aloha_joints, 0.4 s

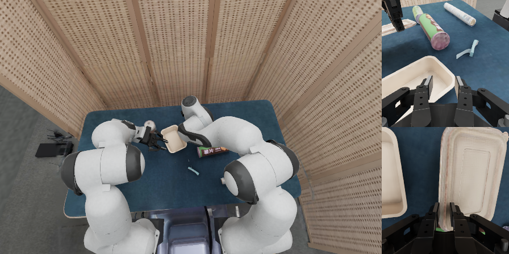R joints 4 21 18 -117 -20 135 -33, 554 -52 128, 4 -13 -99, 40 -91 13, 16. L joints -12 25 21 -127 -64 104 113, 470 144 102, -14 -82 -56, -97 22 -7, 36. Camera 61 -6 1108, 47 -1 -88, -2 -100 0
[-0.206, 0.428, 0.367, -2.214, -1.110, 1.822, 1.969, 0.42, 0.078, 0.362, 0.315, -2.049, -0.350, 2.349, -0.577, 0.19]

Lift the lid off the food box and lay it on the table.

[-0.287, 0.431, 0.337, -2.151, -0.962, 1.867, 1.968, 0.42, 0.071, 0.320, 0.226, -2.102, -0.507, 2.368, -0.512, 0.00]
